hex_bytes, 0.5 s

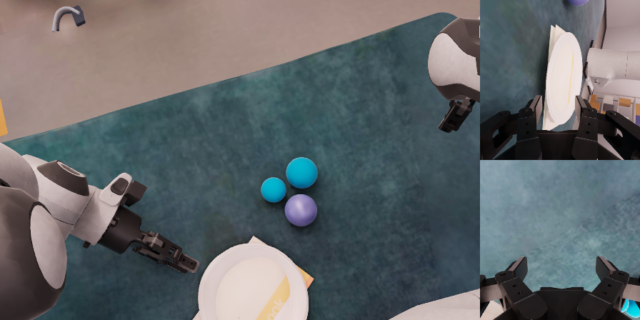R 375 786 471, 0 100 0, -48 0 -88, 84. L -100 927 229, 82 45 -35, 41 -89 -18, 42. Camera 988, 0 90 43, 100 0 0

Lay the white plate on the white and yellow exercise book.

80080080080080080001D809B3753B7EE8087F2002
